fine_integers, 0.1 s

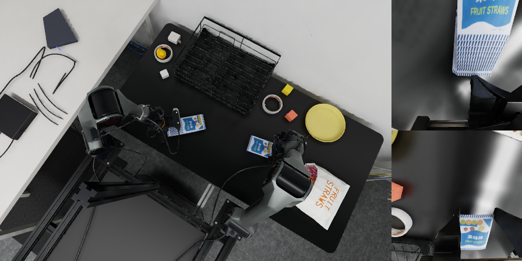R 328 -338 55, -2 -3 -100, -99 -15 2, 72. L 191 140 18, 5 -6 -100, -79 -61 0, 0. Camera 54 -104 1081, 18 11 -98, 48 -88 0
32819,-33833,5502,23519,-20316,82,7158,19063,13958,1753,27881,-13749,1120,0

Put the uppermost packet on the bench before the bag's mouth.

33808,-37976,5095,22901,-21023,105,6612,19225,13822,1553,27876,-13755,1150,0
